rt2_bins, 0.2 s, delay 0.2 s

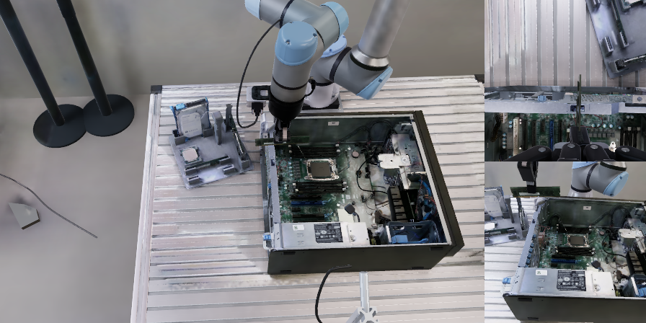R 387 -188 284, 0 -4 -100, -100 3 0, 2. Camera 1026 -316 1158, -55 3 -83, 6 100 0

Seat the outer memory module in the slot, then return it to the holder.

0 117 88 92 125 127 144 254
